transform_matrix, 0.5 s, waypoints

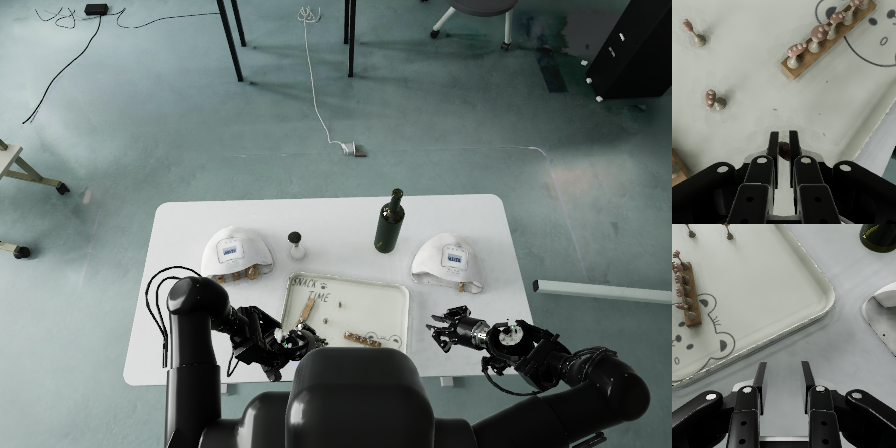R 312 -263 93, 37 53 -76, 82 -58 0, 29. L 263 44 43, 23 -40 -89, -86 -51 1, 10. Camera 13 0 1235, 47 1 -88, 2 -100 0
right matrix: 0.440 0.817 0.373 0.312 0.623 -0.577 0.528 -0.263 0.646 0.000 -0.763 0.093; gripper: 0.029
left matrix: 0.460 -0.859 0.226 0.263 -0.758 -0.512 -0.403 0.044 0.462 0.014 -0.887 0.043; gripper: 0.010

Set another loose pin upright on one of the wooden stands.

right matrix: 0.441 0.816 0.373 0.312 0.623 -0.578 0.528 -0.263 0.646 0.000 -0.763 0.093; gripper: 0.030
left matrix: 0.694 -0.621 0.364 0.330 -0.544 -0.784 -0.298 0.086 0.470 0.009 -0.882 0.071; gripper: 0.004
